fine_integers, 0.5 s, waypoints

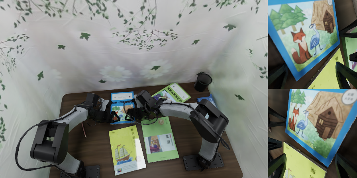R 265 29 47, 5 64 -76, 25 -75 -61, 82. L 271 138 38, 4 -64 -76, -30 -74 61, 82. Camera -87 30 919, 53 -3 -85, -9 -100 -2
26494,2911,4747,-24296,-2877,-1785,8178,27063,13818,3803,24235,-3502,1823,8200

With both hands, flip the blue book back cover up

26291,1790,4428,-24511,-2944,-1767,8236,26695,14228,2654,24595,-3479,1476,8182
